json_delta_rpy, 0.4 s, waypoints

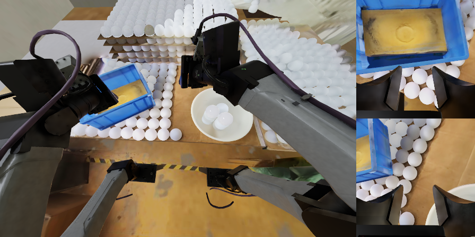R 373 -5 245, 71 45 -54, 37 -89 -25, 54. L 268 300 242, 78 26 -57, 41 -90 14, 54. Camera 56 6 564, 40 4 -91, 6 -100 -2

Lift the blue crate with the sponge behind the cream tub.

{"right": {"position": {"x": 53.7, "y": 160.2, "z": -12.6}, "rotation": {"roll": -0.1, "pitch": 0.0, "yaw": 5.5}, "grip": 0.63}, "left": {"position": {"x": -1.4, "y": 147.3, "z": -3.1}, "rotation": {"roll": 2.2, "pitch": 0.1, "yaw": 4.6}, "grip": 0.63}}
